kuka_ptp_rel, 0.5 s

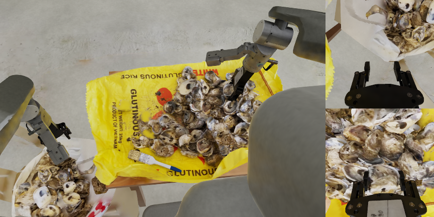R joints 96 36 -107 -87 48 56 46, 460 -129 108, 4 17 -98, 96 -29 -1, 53. L joints -86 77 107 -85 28 -47 -54, 369 470 37, 4 -1 -100, -49 87 -3, 45. Camera 7 158 782, 51 -5 -86, -10 -99 0

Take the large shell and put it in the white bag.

R: PTP_REL {A1 3.09, A2 -0.47, A3 2.55, A4 1.66, A5 1.55, A6 -11.52, A7 8.71}
R: GRIP(12.2)
L: PTP_REL {A1 -7.42, A2 2.66, A3 -4.80, A4 -8.18, A5 -15.66, A6 -0.30, A7 -7.98}
